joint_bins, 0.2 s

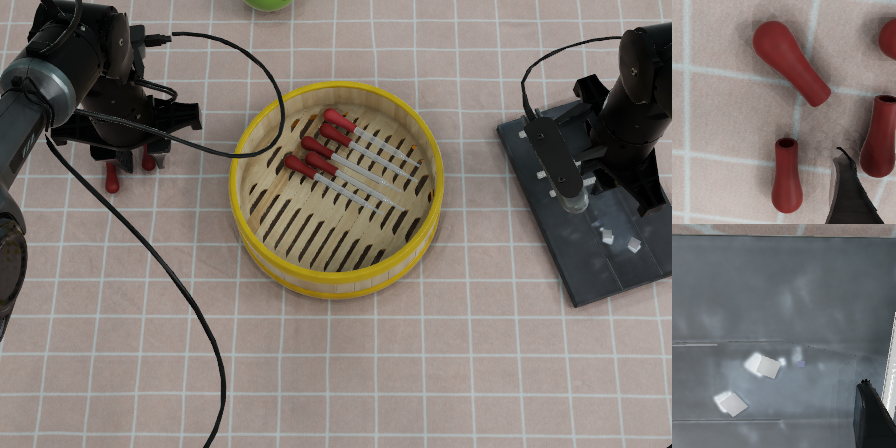R joints 7 107 -69 0 58 -101, 334 -251 42, -2 0 -100, 95 32 -2, 18. L joints -11 117 -84 -1 63 -16, 381 218 26, -4 0 -100, 9 -100 0, 28. Camera -14 6 865, 35 1 -94, -3 -100 -2

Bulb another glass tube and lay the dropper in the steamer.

128 132 132 128 120 128 48 128 131 133 128 119 128 74
